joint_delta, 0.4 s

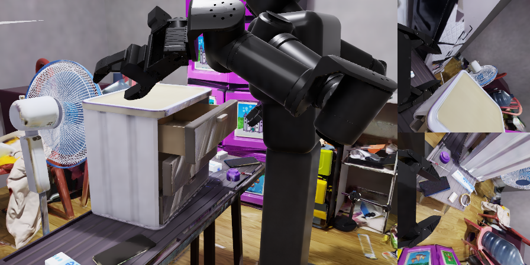R joints 55 -29 -34 -157 -26 56 24, 263 -294 158, 61 30 -74, 46 -89 2, 94. L joints 60 29 91 -157 40 42 -38, 298 448 416, 88 -5 -48, -34 -78 -53, 75. Camera -286 998 540, 50 -82 -29, -85 -52 0

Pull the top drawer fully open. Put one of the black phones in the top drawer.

R385358663540511608458500 L582375252561162095605471
